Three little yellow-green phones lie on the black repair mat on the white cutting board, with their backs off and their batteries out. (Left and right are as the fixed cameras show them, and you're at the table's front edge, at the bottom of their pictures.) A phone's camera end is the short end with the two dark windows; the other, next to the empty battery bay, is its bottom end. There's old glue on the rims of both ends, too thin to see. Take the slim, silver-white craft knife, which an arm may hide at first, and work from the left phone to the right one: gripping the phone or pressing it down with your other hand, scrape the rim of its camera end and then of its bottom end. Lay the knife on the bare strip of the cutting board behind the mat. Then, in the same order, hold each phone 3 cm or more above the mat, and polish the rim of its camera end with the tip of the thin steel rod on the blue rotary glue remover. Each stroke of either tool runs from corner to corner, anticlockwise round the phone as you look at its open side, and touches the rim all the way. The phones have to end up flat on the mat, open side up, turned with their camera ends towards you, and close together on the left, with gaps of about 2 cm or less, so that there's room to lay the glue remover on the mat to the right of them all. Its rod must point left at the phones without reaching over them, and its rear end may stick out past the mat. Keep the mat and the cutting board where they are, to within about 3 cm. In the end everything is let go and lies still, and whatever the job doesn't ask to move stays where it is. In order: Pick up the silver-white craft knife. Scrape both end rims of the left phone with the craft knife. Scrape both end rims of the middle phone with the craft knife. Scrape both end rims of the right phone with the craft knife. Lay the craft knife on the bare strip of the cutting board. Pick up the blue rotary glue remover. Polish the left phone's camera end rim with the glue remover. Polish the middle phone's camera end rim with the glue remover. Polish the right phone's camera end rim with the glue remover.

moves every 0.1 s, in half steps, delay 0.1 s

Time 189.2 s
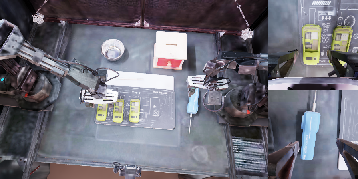C568 R570692318491596473401493508063 L467705311501600498400501504062

R523566518502522496500 L492520472
R523560516502520494500 L493518484
R519552513502516494500 L493516492
R513544507502508494500 L494518498
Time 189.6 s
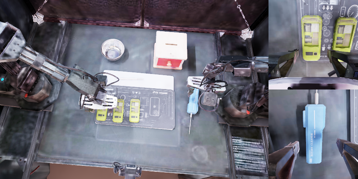C568 R573703322490597476402495520063 L466707307501600498400502504062

R508540503502506496500 L494520498
R504538502502502496500 L494522498
R504538500 L494524498
R504538498502500496500 L494522498
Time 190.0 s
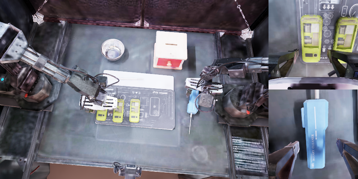C568 R573708323491597477403496522063 L466710307502600498400502504062

R502536496 L494520498
R504528496502498496500 L494516498
R506520494 L496514500
R506512496 L496510498
